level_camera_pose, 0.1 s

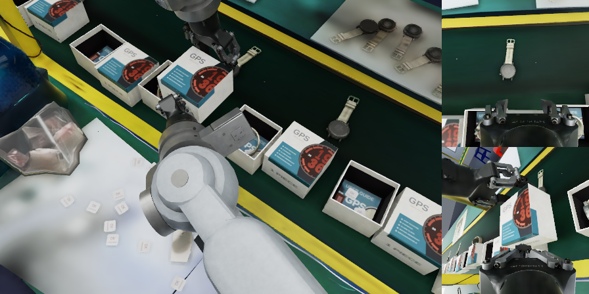R -80 524 418, -17 52 84, 48 78 -39, 0. L -2 532 517, 20 95 23, 77 -1 -64, 61. Camera 646, 0 86 52, 100 0 0
R480631354483552584548578461000 L500633379520595523577499436061

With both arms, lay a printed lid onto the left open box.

R477630360486551585550578462000 L493636381520596520577498436062
